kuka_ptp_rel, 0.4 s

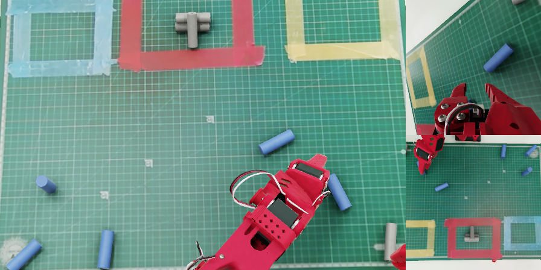R joints 41 -31 60 22 21, 167 -141 59, 47 -40 -78, -77 25 -59, 24. Camera -10 1 871, 26 1 -96, 0 -100 -1

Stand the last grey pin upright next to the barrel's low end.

PTP_REL {A1 8.01, A2 1.67, A3 -0.82, A4 2.23, A5 -8.36}
GRIP(23.1)
